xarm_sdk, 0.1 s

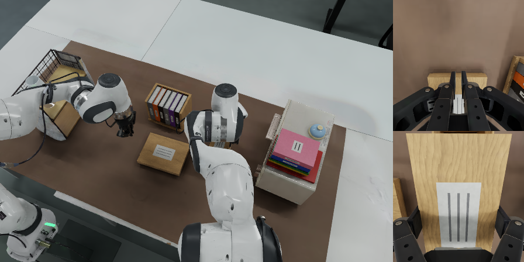R 551 -225 145, 1 -1 -100, 8 -100 1, 80. L 459 150 129, 0 0 -100, 100 6 0, 11. Camera 5 -341 1189, 46 19 -87, 38 -93 0
right.set_servo_cartesian([551.1, -225.1, 145.3, 179.2, -0.7, 4.6])
right.set_gripper_position(775)
left.set_servo_cartesian([459.2, 150.1, 129.0, 179.9, 0.2, 93.5])
left.set_gripper_position(111)

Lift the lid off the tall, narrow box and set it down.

right.set_servo_cartesian([489.6, -226.2, 156.1, 178.7, -4.1, 2.6])
right.set_gripper_position(387)
left.set_servo_cartesian([459.0, 150.2, 129.2, 179.9, 0.2, 93.5])
left.set_gripper_position(113)
